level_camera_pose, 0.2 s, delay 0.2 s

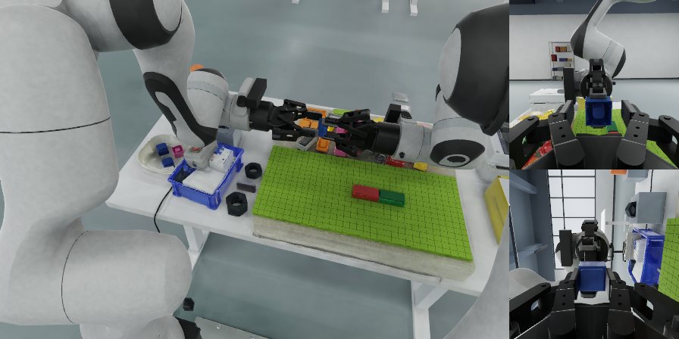R 179 515 605, -97 0 26, 0 100 0, 30. L 145 508 615, 96 -3 -28, -28 0 -96, 56. Camera 679, 0 74 68, 100 0 0
R545629401403500526500600500030 L536627404596497472472500404056

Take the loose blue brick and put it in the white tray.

R545629401403500526500600500000 L538629403596500473473499404056
